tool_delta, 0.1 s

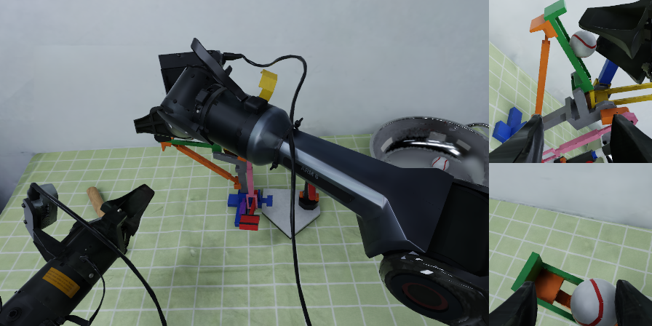R -132 316 425, -31 65 69, 94 11 33, 44. L -179 345 280, 39 9 92, 52 -84 -14, 39. Camera 547, -5 70 71, 100 7 0

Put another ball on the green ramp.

R495493467500498500501 L500500500500500500501
